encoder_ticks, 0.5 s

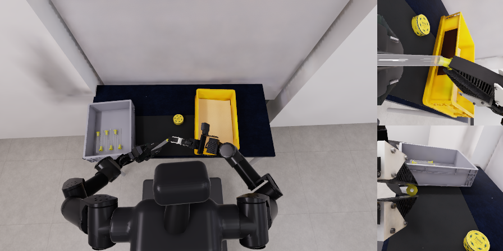R joints -14 -30 36 -94 -99 40 -17, 445 61 178, 35 75 -57, 7 -62 -78, 23. L joints -23 48 -71 -69 32 -31 -16, 421 143 119, 51 -77 -38, -86 -49 -15, 18. Camera 21 -29 1385, 39 -1 -92, -1 -100 1
1884,1704,2455,979,927,2498,1852,23,1791,2598,1235,1266,2412,1697,1866,18

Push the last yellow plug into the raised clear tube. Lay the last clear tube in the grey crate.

1670,1764,2518,1233,874,2704,1901,9,1791,2597,1237,1265,2413,1697,1869,6
